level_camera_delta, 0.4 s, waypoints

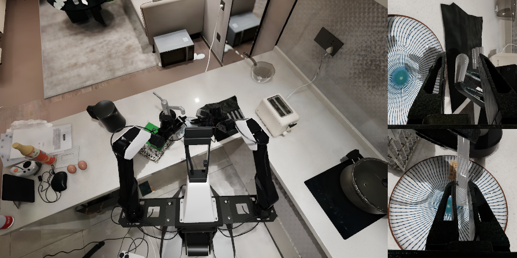R -5 934 529, -86 44 27, 30 0 95, 10. L -54 916 543, 49 42 76, 53 -84 13, 30. Camera 1042, 0 89 46, 100 0 0

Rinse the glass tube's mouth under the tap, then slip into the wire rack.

R499499498500499500490 L500500500500500500470
